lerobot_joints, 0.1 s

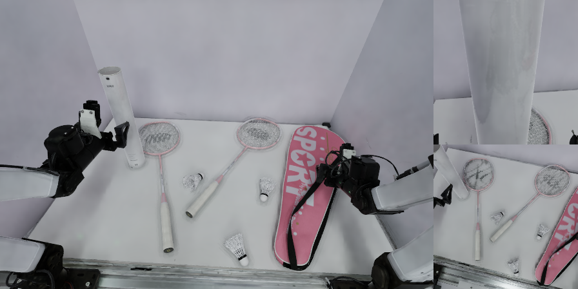R joints 2 89 21 41 5 6, 378 -400 87, 88 -5 -46, 9 99 6, 93. L joints -8 72 24 46 0 -1, 386 347 247, 99 -14 -2, -14 -99 0, 93. Camera -174 7 670, 75 1 -66, 3 -100 2
{"right_j1.pos": 1.9, "right_j2.pos": 89.1, "right_j3.pos": 20.7, "right_j4.pos": 40.7, "right_j5.pos": 5.3, "right_j6.pos": 6.4, "right_grip.pos": 100, "left_j1.pos": -8.5, "left_j2.pos": 71.6, "left_j3.pos": 24.0, "left_j4.pos": 46.1, "left_j5.pos": -0.2, "left_j6.pos": -0.6, "left_grip.pos": 100}

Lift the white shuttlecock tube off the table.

{"right_j1.pos": 1.9, "right_j2.pos": 89.1, "right_j3.pos": 20.7, "right_j4.pos": 40.7, "right_j5.pos": 5.3, "right_j6.pos": 6.4, "right_grip.pos": 100, "left_j1.pos": -8.5, "left_j2.pos": 83.6, "left_j3.pos": 32.5, "left_j4.pos": 49.7, "left_j5.pos": -0.2, "left_j6.pos": -0.4, "left_grip.pos": 100}
